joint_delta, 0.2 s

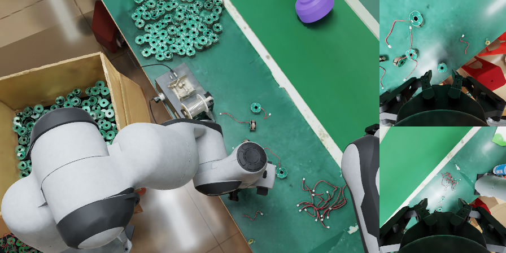R joints -1 -41 0 -154 1 113 44, 330 -314 309, 1 1 -100, -100 1 -1, 85. L joints -17 9 -35 -149 13 156 -21, 257 -43 68, 0 1 -100, -100 -4 0, 56. Camera 31 42 1192, 31 8 -95, 24 -97 0

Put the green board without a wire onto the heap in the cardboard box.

L496505504502505503494501
